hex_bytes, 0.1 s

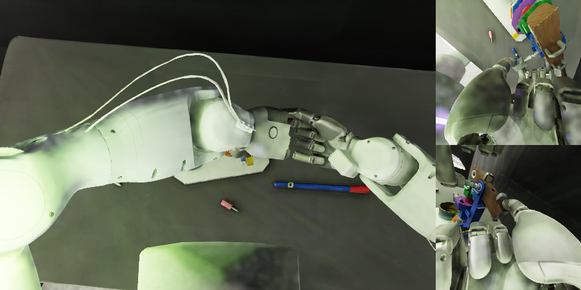R 133 855 314, -91 -22 35, 24 -97 4, 25, tips -50 -74 198, -48 -108 198, -29 -73 101, -9 -77 96, 10 -85 87. L 85 841 239, -1 98 20, 99 -2 17, 14, tips -41 85 192, -42 107 192, -23 80 98, -2 81 92, 15 86 84. Camera 1053, 0 96 28, 100 0 0

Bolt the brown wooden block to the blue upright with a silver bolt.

800800800800800800FFF80080080080080080080080080080080080080080080080F7FE809800800800FFF800800800800800800800800800800800800800800800
